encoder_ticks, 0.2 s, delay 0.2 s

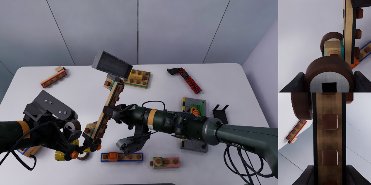R joints 42 93 -39 -42 -36 -97, 256 49 223, 37 89 -28, -42 43 80, 31. L joints -38 53 -45 0 52 -6, 188 154 247, 41 -38 -83, -57 -81 9, 51. Camera 2 -33 704, 55 -1 -83, -2 -100 0
2531,3106,1601,1568,1634,948,31,1620,2647,1541,2054,2638,1982,51

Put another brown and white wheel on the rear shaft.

2530,3106,1605,1574,1629,947,0,1605,2645,1546,2038,2622,1995,10
